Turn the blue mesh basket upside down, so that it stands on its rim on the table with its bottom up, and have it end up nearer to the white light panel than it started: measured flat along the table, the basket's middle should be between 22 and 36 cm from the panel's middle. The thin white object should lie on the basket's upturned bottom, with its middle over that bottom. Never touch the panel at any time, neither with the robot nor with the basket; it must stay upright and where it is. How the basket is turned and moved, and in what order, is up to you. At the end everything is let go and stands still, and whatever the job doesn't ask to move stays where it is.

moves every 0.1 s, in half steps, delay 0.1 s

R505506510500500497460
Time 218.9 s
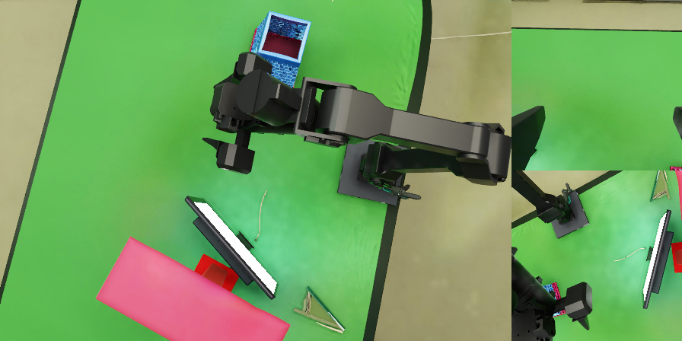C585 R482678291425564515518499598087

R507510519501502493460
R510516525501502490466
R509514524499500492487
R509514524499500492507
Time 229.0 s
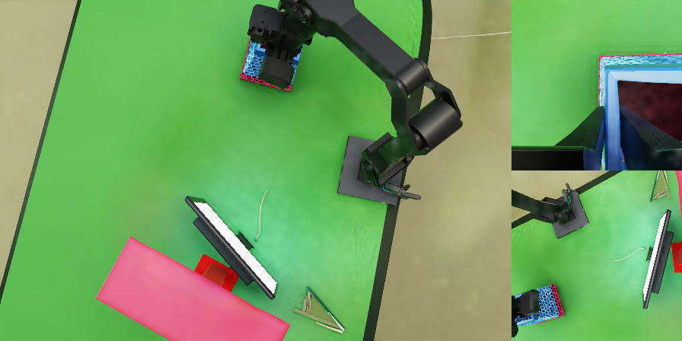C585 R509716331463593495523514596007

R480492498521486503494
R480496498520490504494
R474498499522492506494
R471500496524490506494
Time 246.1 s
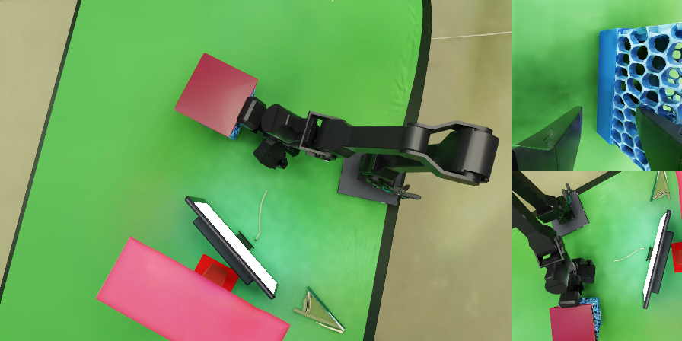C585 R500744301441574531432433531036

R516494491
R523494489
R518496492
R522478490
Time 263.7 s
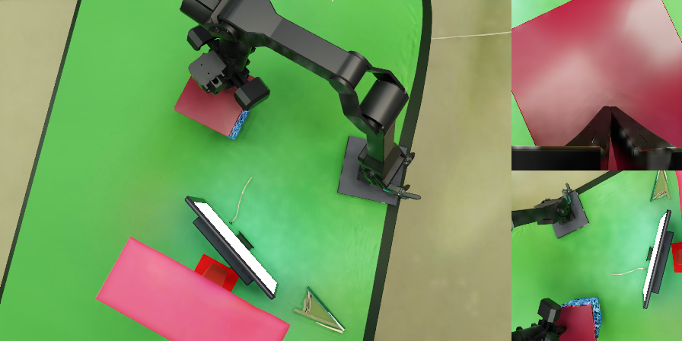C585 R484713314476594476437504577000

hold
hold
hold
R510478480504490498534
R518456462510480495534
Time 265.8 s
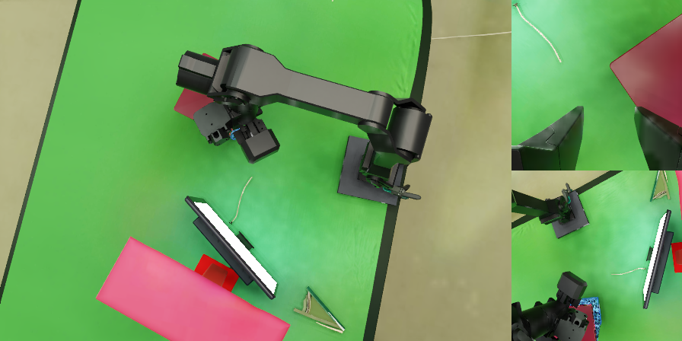C585 R494705291494599487453509588034

R513502474505512494500
R513502474505512494500
R511502472505514494500
R510502474504514496500
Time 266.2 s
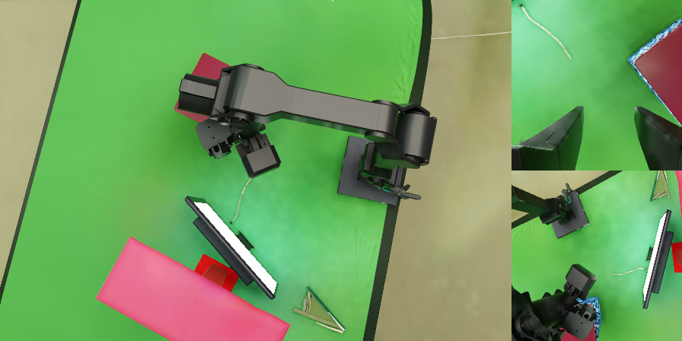C585 R496705285497600491461507592034

R506502487500554494500
R503502497495596493500
R501500501494618492500
R500500500494618492500
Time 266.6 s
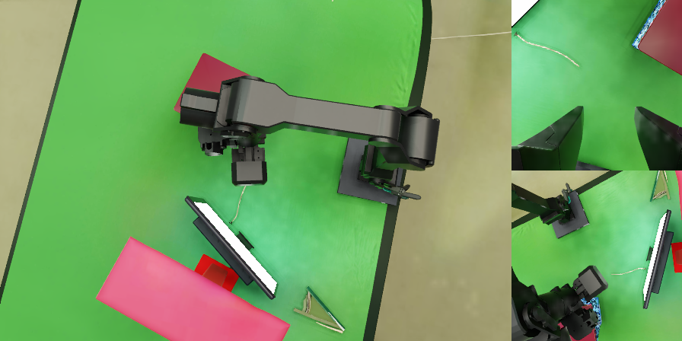C585 R497706283498600492506508599034

R500500500494616492500
R499500501494618492500
R499500499494616492500
R500500500494616492500
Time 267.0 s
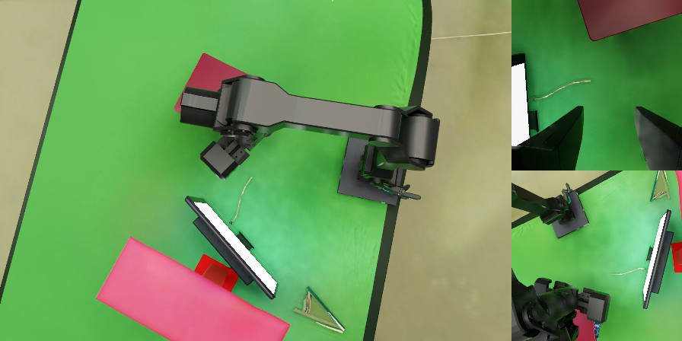C585 R497705283497600492577508564034

R500500500494618492500
R500500500494618492500
R501508490498578493500
R503514481502534494500
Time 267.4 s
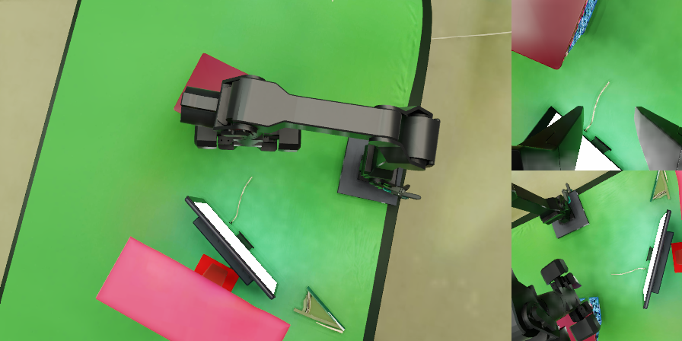C585 R497706282496600493600503491034

R503518476504512496500
R503516476503514497500
R503516476503514497500
R503512484501508499500
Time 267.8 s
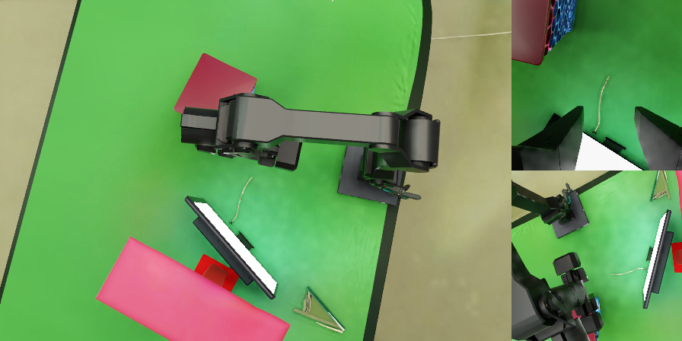C585 R498709278498600495598501478034

R499516489501508499500
R496520486501510499500
R496524483501510499500
R496524483501510499500
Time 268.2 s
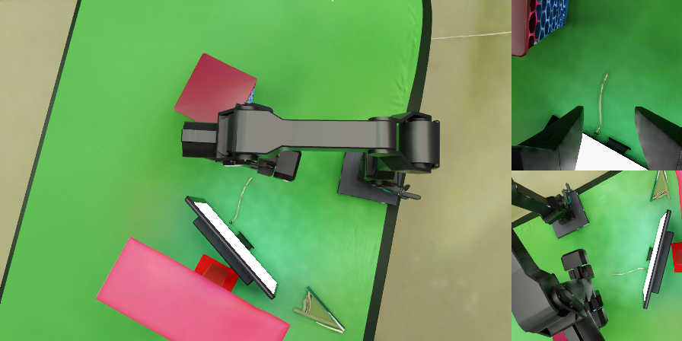C585 R498712274499600496596500472034

R496524483501510499500
R496526483501512499500
R496526483501512499500
R498516490501506499500
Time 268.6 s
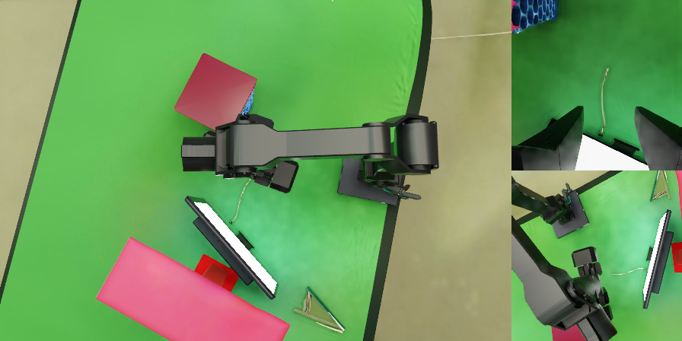C585 R497717271499600498594500466034

R497516492501506499500
R495520490500508500500
R496526486500510500500
R496528486501510499500
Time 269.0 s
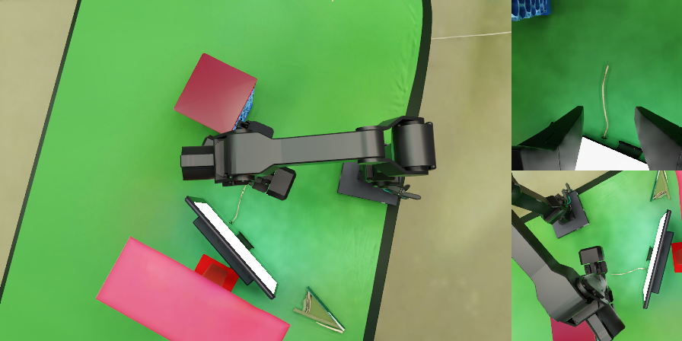C585 R497721269500600498592500461034

R495526485501510499500
R495528485501510499500
R495526485500510500500
R495520490500508500500
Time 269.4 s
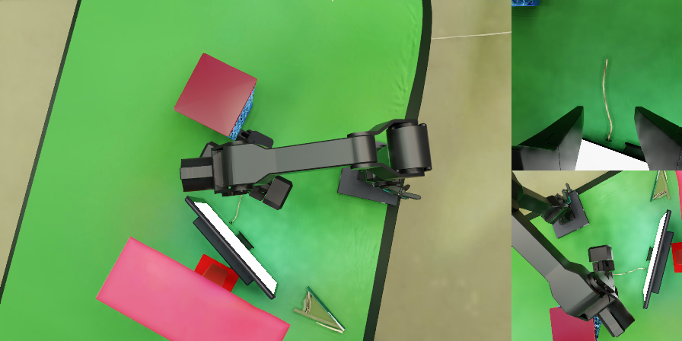C585 R496726266500600499589500455034

R497522492
R497526492
R496528489501500499500
R496524489
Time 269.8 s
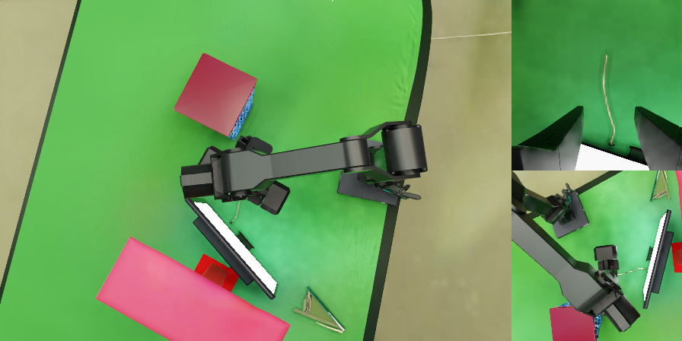C585 R495730264500600499588500453034

R497522492
R497520495503498500500
R498520493
R500516494
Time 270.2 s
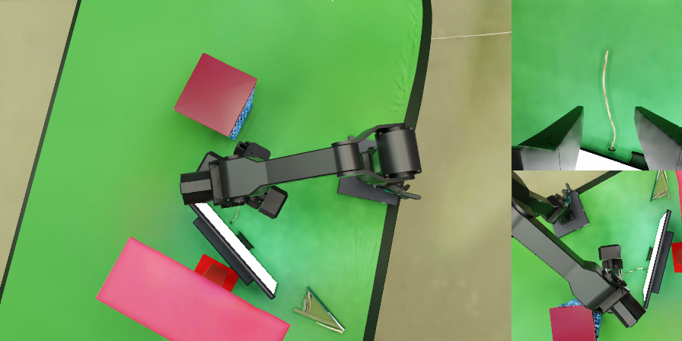C585 R494735262500600500588500453034

R498516496
R499514499
R499514499
R499512499
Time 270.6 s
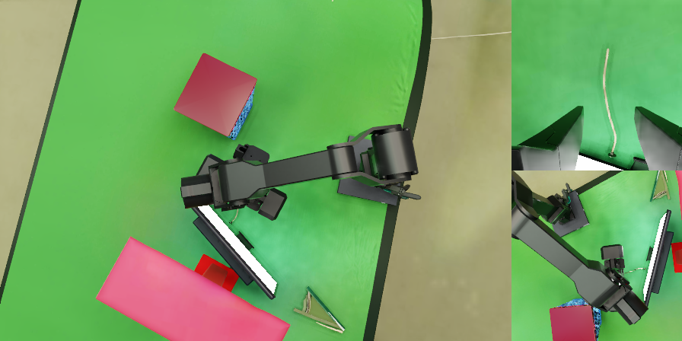C585 R494737261500600501589500454034

R499510499
R500510500
R500512500
R500510500
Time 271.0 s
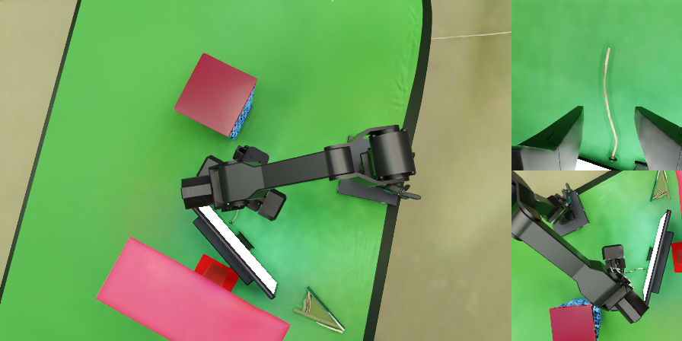C585 R494739261500600501589500454034

R500510500
R500510500
R500510497
R500510497
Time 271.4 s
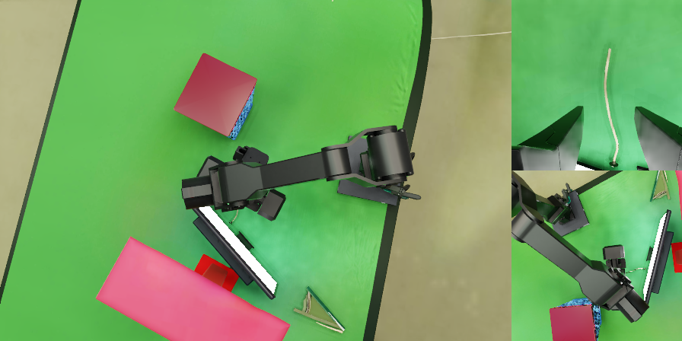C585 R494741261500600501589500454034

R499510499
R500512500
R500508500
hold
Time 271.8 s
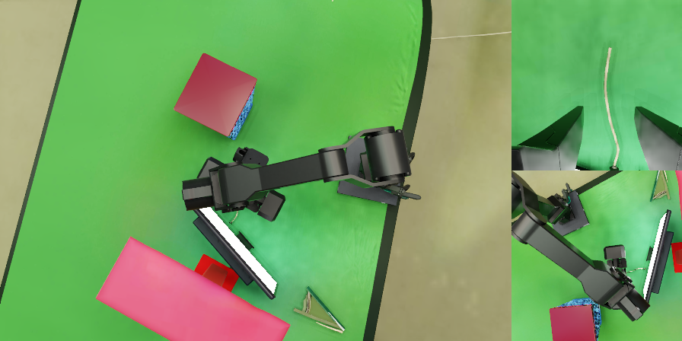C585 R494743261500600501589500454034

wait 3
R500504500
R500508500
R500508500
R500508500
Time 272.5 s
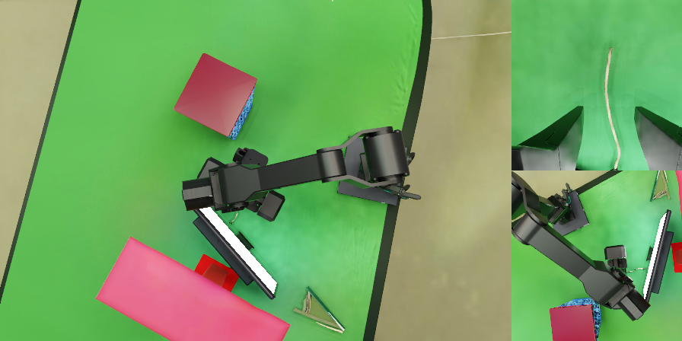C585 R493744261500600501588500453034

R500510500
R500510500
R500510500
R501510499
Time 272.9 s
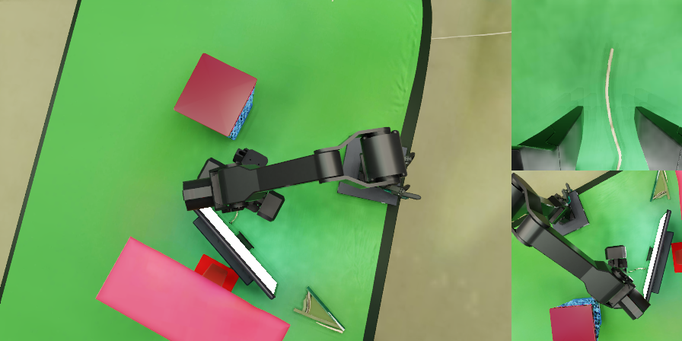C585 R493746261500600501588500453034

R501510501
R503510500
R500510500
R500510500
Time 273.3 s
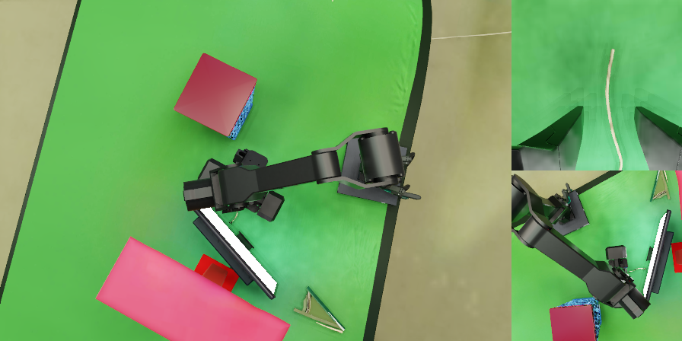C585 R493748260500600501588500453034

R500508500
R500508500
R501510501
R501510499
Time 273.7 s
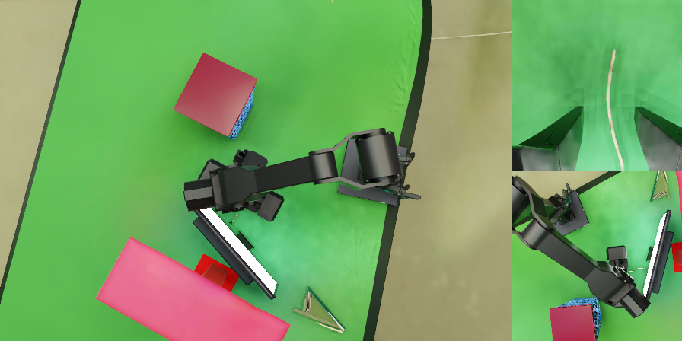C585 R493749260500600501588500453034

R500510500
R500510500
R501506501
R503508500
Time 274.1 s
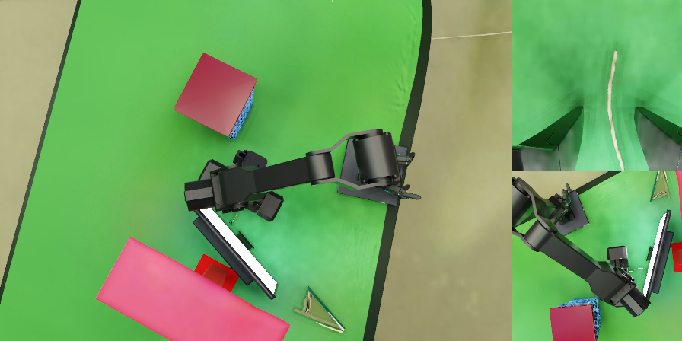C585 R493751260500600501588500453034

R500508500
R500506500
R500500500
R500500500
R499500501
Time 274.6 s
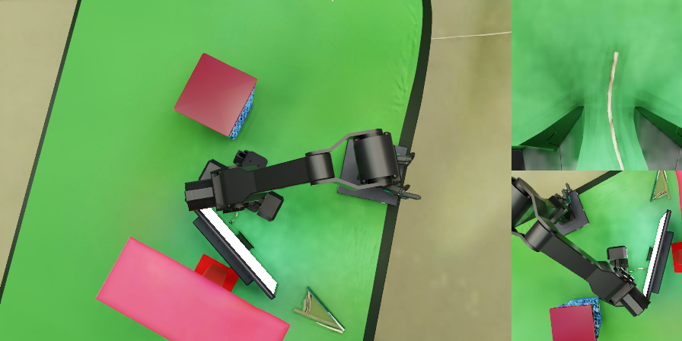C585 R493751260500600501588500453033

R501498501
R501496501
hold
R500498500500500500467
R499502499500500503467
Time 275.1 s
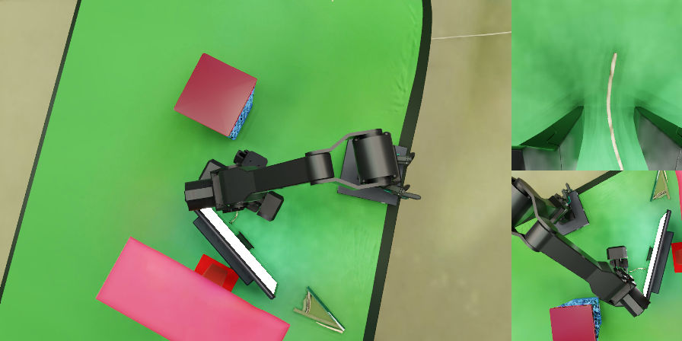C585 R493751261501600501588500453026

R500502500499500501481
hold
hold
hold
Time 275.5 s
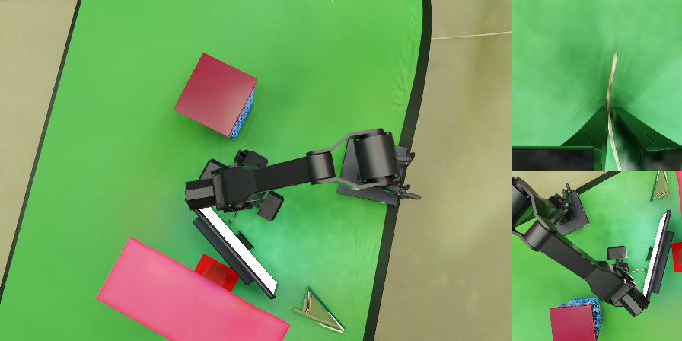C585 R493751261500600500588501453003

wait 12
R503490503
R504478504
R503472503
R503470503
R501482501
R497492500
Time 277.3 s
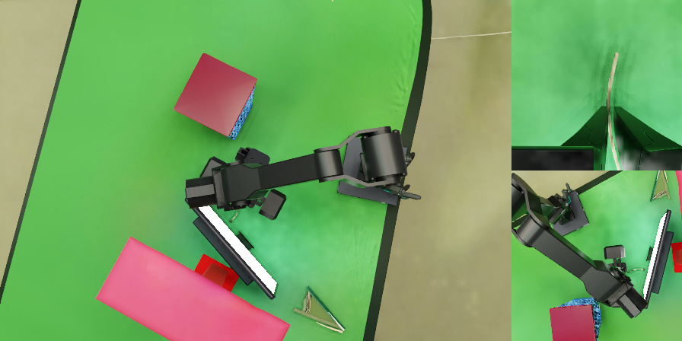C585 R495747261501600501588500453003

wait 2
R499498499
hold
R501460514502500504498
R505422531503500508498
R505404539504500511498
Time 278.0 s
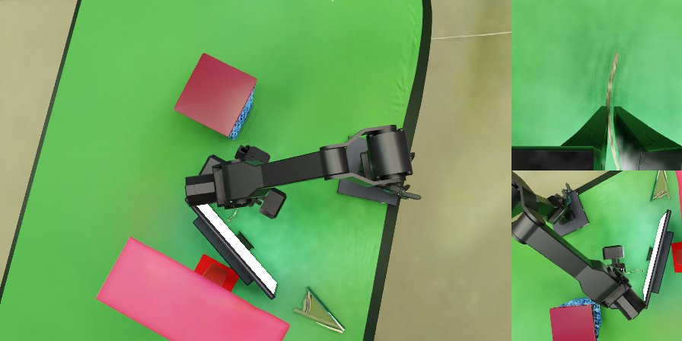C585 R494742263498600501588502453003

R507406538504500511498
R507404538505500512498
R507404538506500511498
R503414542505498510498
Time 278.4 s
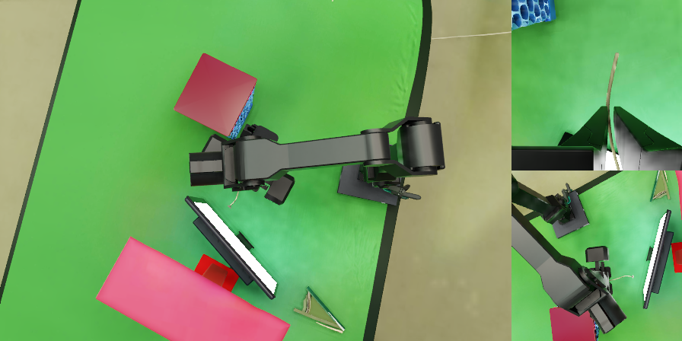C585 R496723271491600504588510453003

R497422548503498508498
R494450543502500507498
R493476532
R492490525500500503498
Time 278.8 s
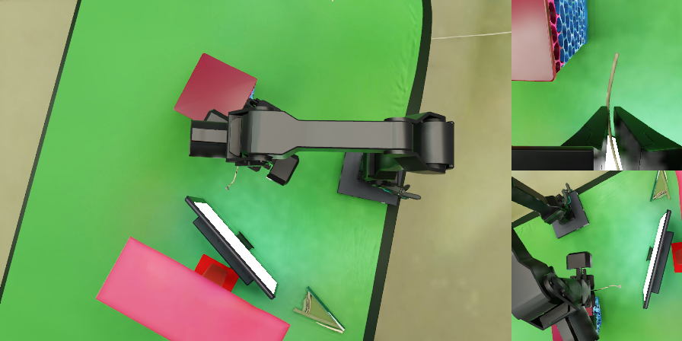C585 R495710279486599506587515454003

R490488526
R490488526503500503498
R493490526
R490492526
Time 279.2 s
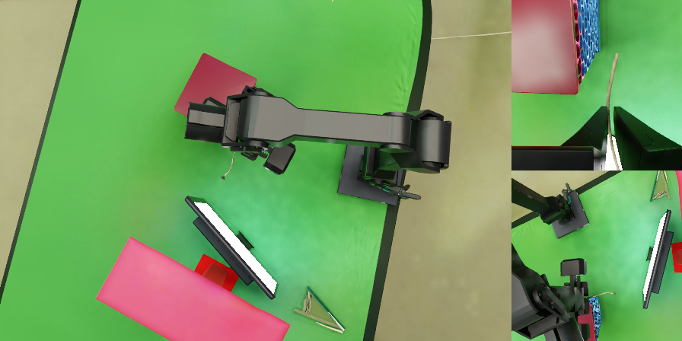C585 R493708284484599506587517454003

R489494528500500503498
R489498528
R489498528
R489498528
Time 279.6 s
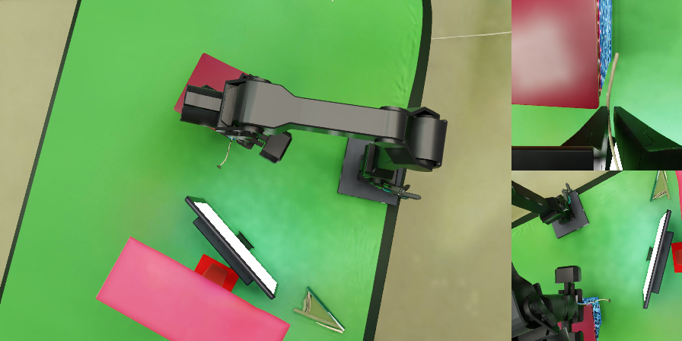C585 R491707290483598507587518454003

R487498526500500503498
R489498525
R489498525
R489498528
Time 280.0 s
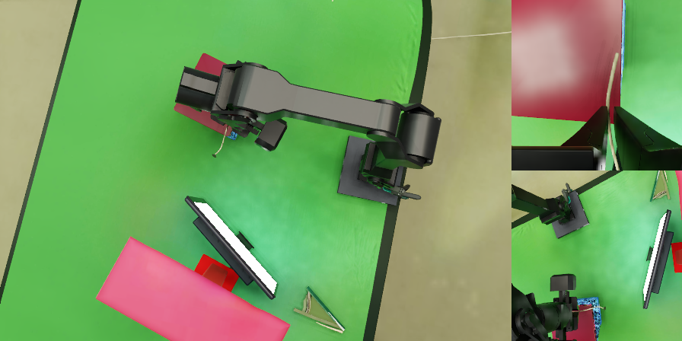C585 R489707295482598507587519454003

R489498528
R489496528501500501498
R489496528
R489498528500500503498
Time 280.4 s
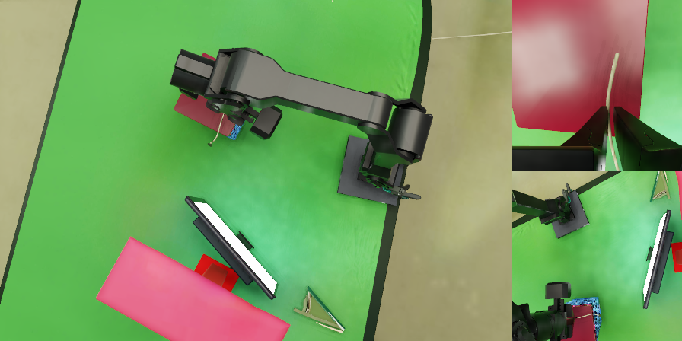C585 R487706301482598507587519454003

R490498523
R491500522
R491502522501500501498
R491504522
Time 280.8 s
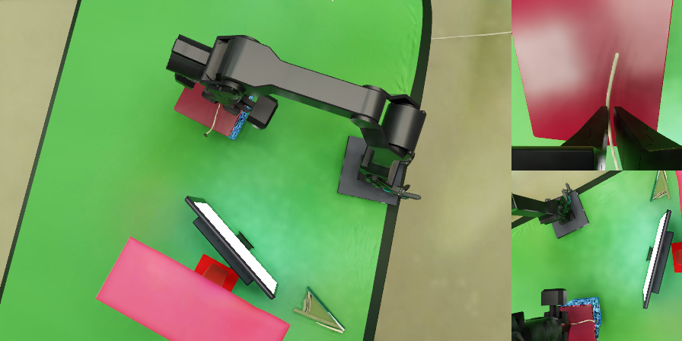C585 R485706305481598507586520454003

R491504522
R491502519500498503498
R493502517
R494506513
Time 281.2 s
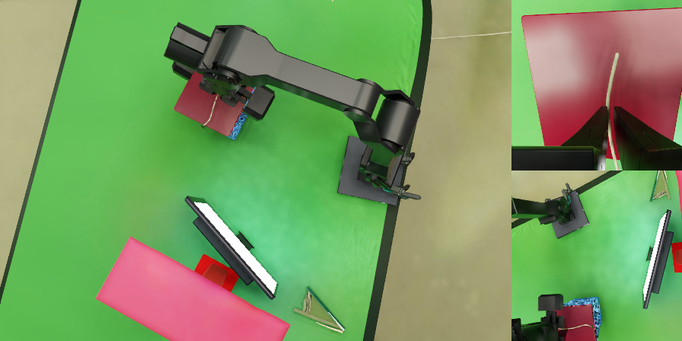C585 R483707310480598508586521454003

R496508510
R498510509
R499510507
R498508506
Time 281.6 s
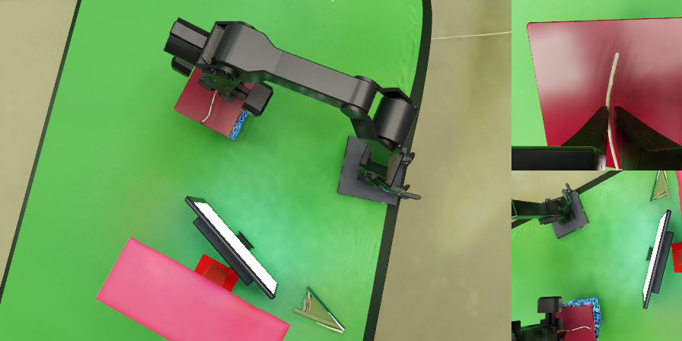C585 R482709311480598508586522454003

R498508506
R497506503
R499506504
R499508504
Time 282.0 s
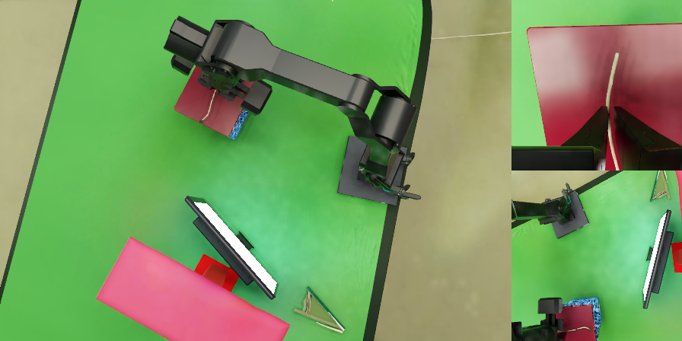C585 R482710312480598508586521454003

R500510503
R500510503
R499510504
R499510504
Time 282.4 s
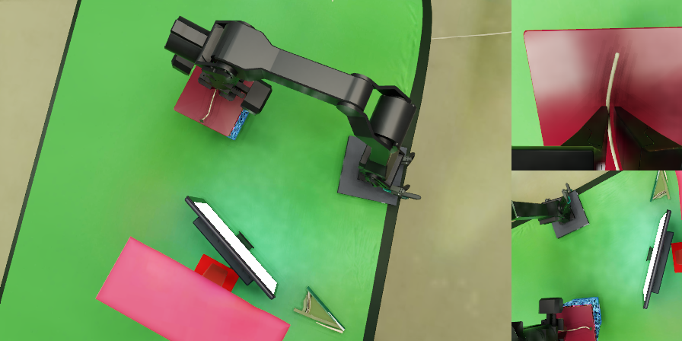C585 R482712313480598507586521454003

R500510503
R500510503
R499506501
hold
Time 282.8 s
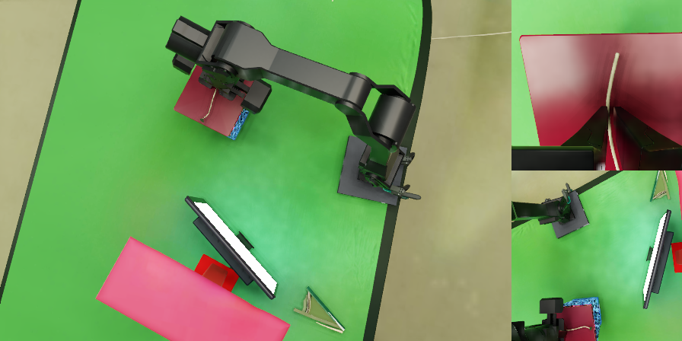C585 R482713314480598507586521454003

hold
hold
hold
R500498500501500501528
R501500499500500500528
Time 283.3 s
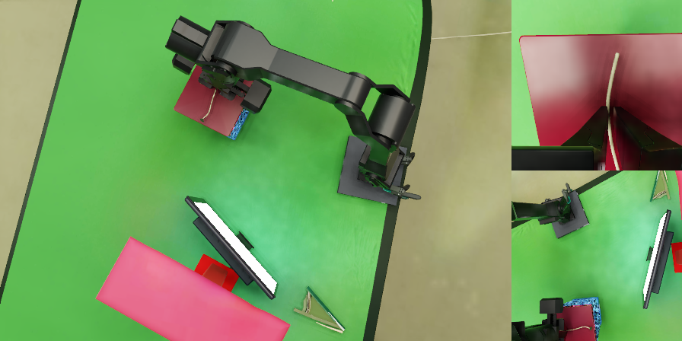C585 R482713314480598507586522454005

R501500499500502500523
R500500500
hold
hold
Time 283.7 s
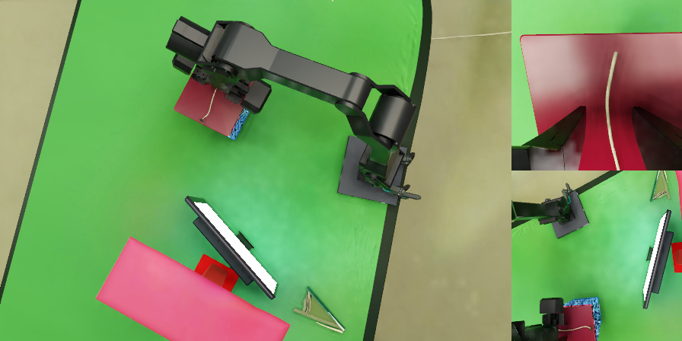C585 R482713314479598508586522454031

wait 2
R504480498
R508458497
R522442490
R535438485
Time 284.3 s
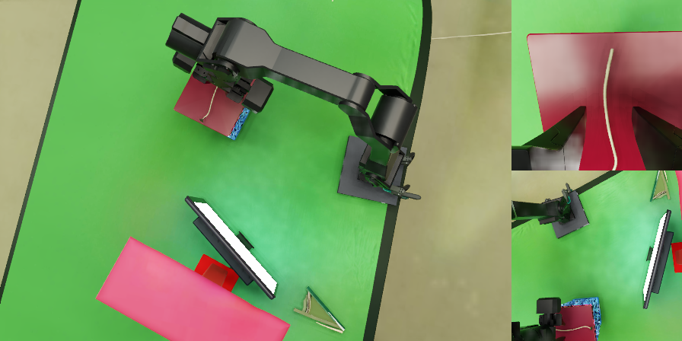C585 R483708313480598507586521454030

R550438477
R556436473
R536462484
R511486494
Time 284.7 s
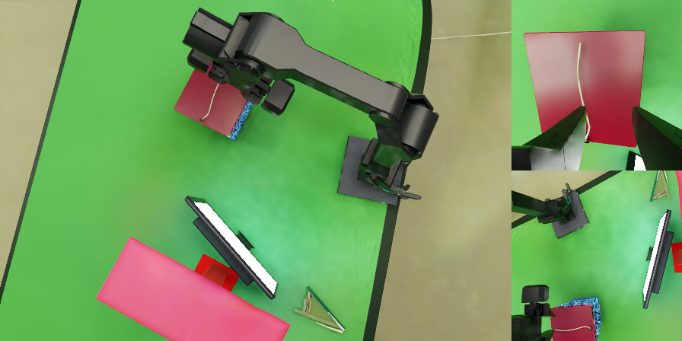C585 R492697309479598508586522454030

hold
hold
hold
hold
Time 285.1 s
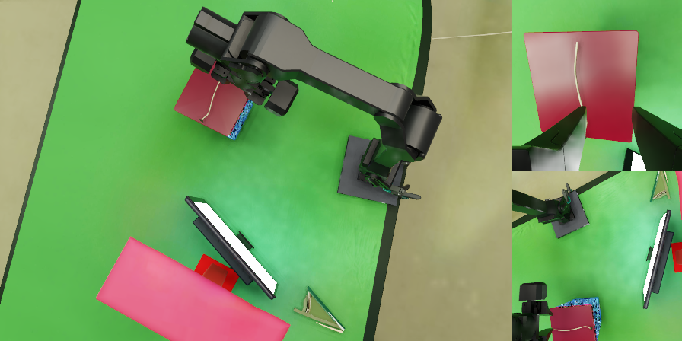C585 R493696309479598508586522454030

hold
hold
hold
hold
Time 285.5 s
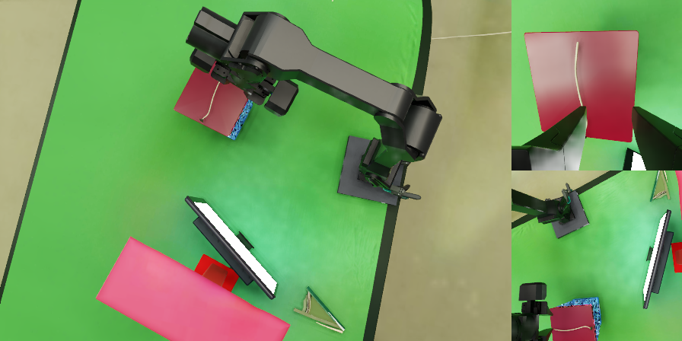C585 R493696309479597508586522454030

hold
hold
hold
hold
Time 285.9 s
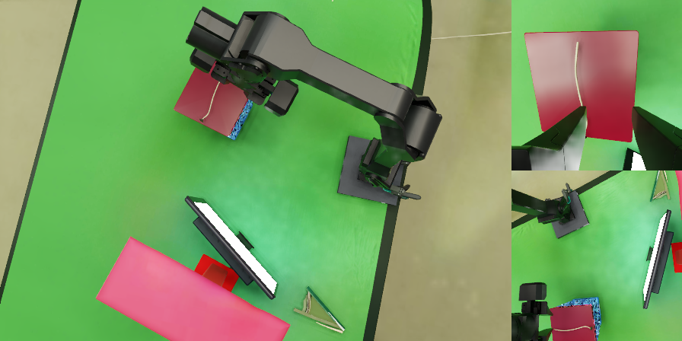C585 R493695309479597508586522454030

hold
hold
hold
hold
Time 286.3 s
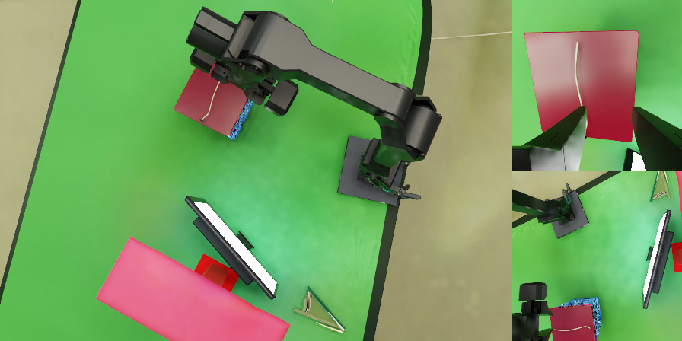C585 R493695309479597508586522454030

done
